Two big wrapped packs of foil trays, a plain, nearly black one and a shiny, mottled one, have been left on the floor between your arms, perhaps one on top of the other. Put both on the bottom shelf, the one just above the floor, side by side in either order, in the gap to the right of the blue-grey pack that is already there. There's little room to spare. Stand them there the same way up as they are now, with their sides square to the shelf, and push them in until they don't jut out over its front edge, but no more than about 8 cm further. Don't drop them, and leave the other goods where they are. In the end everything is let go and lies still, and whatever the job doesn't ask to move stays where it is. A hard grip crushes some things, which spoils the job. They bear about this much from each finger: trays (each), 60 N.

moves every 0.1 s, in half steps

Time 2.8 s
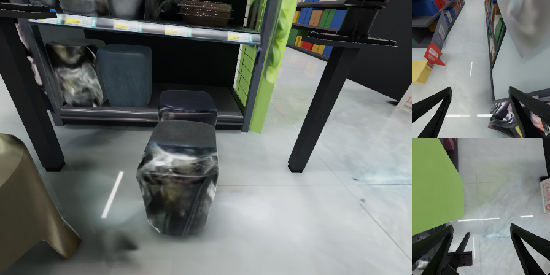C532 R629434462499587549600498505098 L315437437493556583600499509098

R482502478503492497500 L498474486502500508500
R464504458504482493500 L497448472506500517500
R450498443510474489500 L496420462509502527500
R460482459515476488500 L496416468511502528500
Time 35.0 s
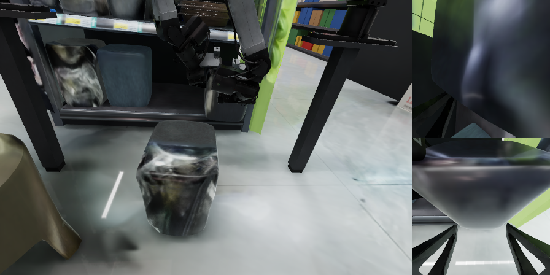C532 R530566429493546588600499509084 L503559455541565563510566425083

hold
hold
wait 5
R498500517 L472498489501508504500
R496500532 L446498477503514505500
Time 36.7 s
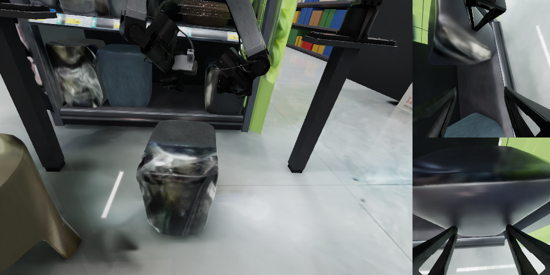C532 R531565449495544589600501505084 L484559440552564556492569429084

R478508566496490493500 L450490434508524516505
R474506558495490497500 L461490438508522515500
R475506554496492499500 L464490431506522515500
R471504549496490501500 L463488427508524515500
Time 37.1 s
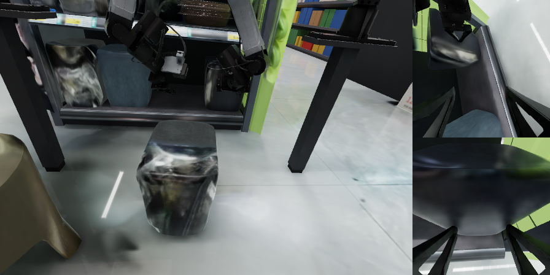C532 R531566458496545589600497505084 L478558429556565552481571432087

R470502543497492503500 L465486435508520515500
R473502530497492503500 L466484432508522515500
R473500515499492504500 L468476430508522515500
R473500509499492504500 L472474439507518513500
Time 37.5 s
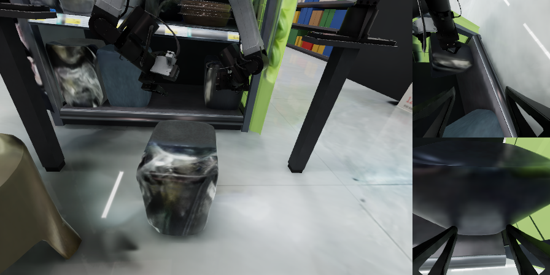C532 R530566461496546589600496506084 L475556417559566546471571437087

R468494479487492505500 L472474441510518514500
R463488452477492506500 L473472445509516512500
R450472432472492511500 L472468441512516514500
R427458434486484518500 L473462437512518514500
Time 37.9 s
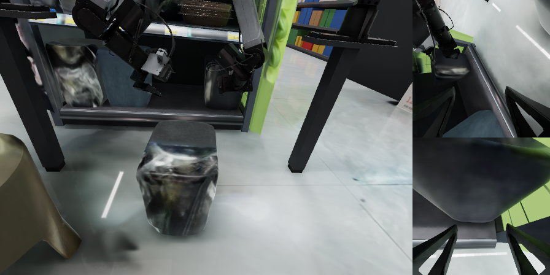C532 R531567454498556583599488510084 L474552406563567540461571442087

R423460441498476515500 L473456437514518513500
R442474453502476508500 L475462451514514513500
R453476452506472499505 L475462451514514515505
R454474450511468493505 L474460449514514515505
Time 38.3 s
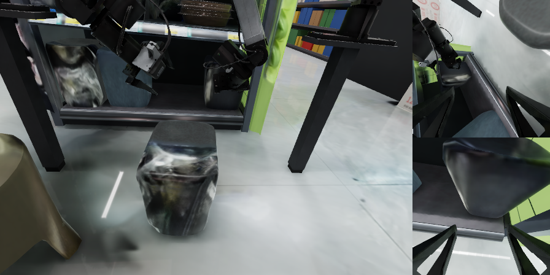C532 R525564445487555583597490522087 L473546394565568535452571449090

R461478452510470489500 L476460455514512513500
R467480451511468485500 L480458456513512511500
R468480448512468482500 L477460452514514513500
R471484452511470485500 L479462458513512509500
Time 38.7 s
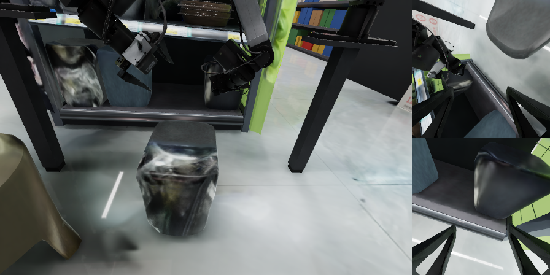C532 R521561437477551583591481537088 L473540383565570529443571458091

R472484447512470482500 L482462453513512509500
R474482447512468482500 L479466450513512511500
R477484450512470482500 L480466456510510508500
R476484448512468482500 L487466456512510505500
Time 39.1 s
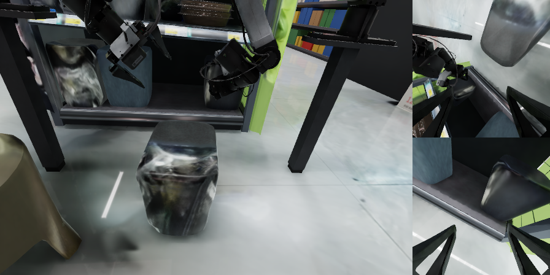C532 R518559430469549582582471549088 L473535372565572524436569467091

R475482444512468482500 L484470453513510509500
R476484448510470483500 L490472455512510505500
R474480447510468483500 L505464449510510499505
R469476444513468484500 L506466445511510501505
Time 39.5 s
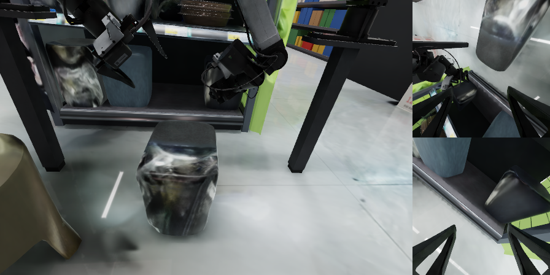C532 R517558422462548579570459558088 L471532361563575520429566477094

R468474446511470487500 L502470452511510501500
R463468443512468489500 L508466450510510499500
R463462443512468489500 L505470447511512503500
R461464446508470492500 L506472451511510501500
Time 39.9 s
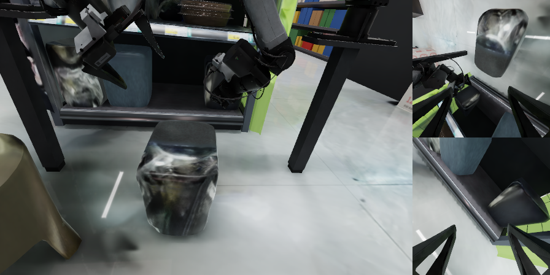C532 R516556414454547576555448565088 L472529349562577515424564486095

R460462442508468492500 L510470444508512500500
R462460440510466489500 L507472440511514501500
R465464443508468490500 L507474449510512499500
R463460435510464489500 L508476475507504496500
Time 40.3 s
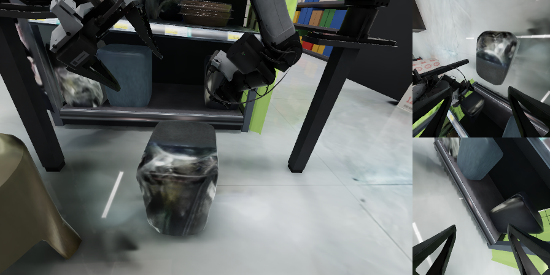C532 R513552407447546571541440569088 L473526338562578510422562495095

R465456428511460485500 L503484503508498498500
R466450418512454481505 L498490515508496498500
R466446416512452481505 L500490515508496498500
R470448415511452479500 L500488515507496496500
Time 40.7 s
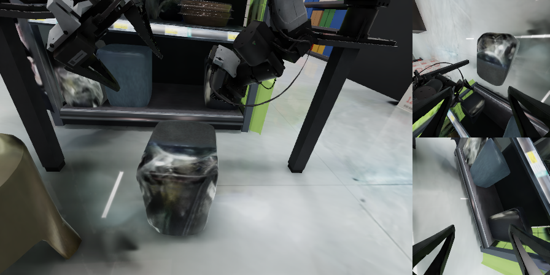C532 R511546398439547564519430569093 L473526337562578511422562496095

R473452412511450477500 L500488515507496496500
R475454409509450479500 L501490510505498497500
R476456407509450479500 L498494509
R479460404509450477500 L496500507
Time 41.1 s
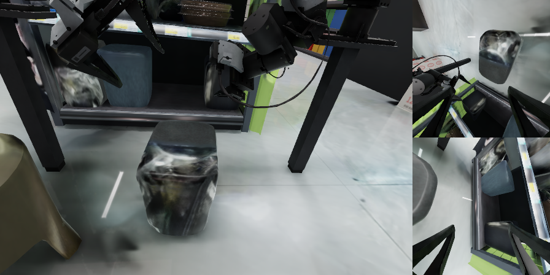C532 R511540387433551554492423564093 L474524338563576513423564496095

R481460402507450478500 L495502505
R483462401507450480500 L495504503
R484462399505450480500 L495504503
R488464398507448478500 L495504503
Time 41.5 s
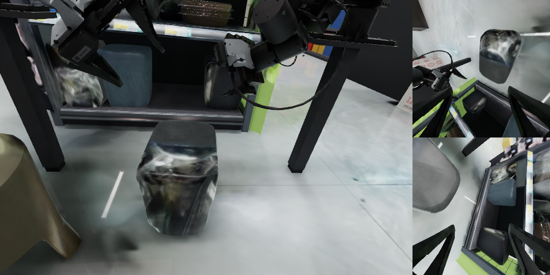C532 R512535376431558543466421551093 L474524338563576513423564496095

R485464394505448480500 L495504503
R482462391503448481500 L495504503
R481462387503450481500 L497504503
R480460383501450481500
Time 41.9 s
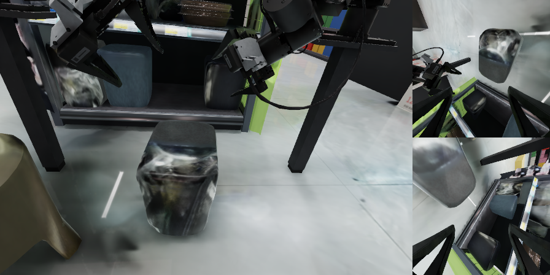C532 R513532365432565533444424533093 L473525339563577514423564496095

R481460379499450482500
R482466406493462489500
R483468409493464489500
R486470415495466489500
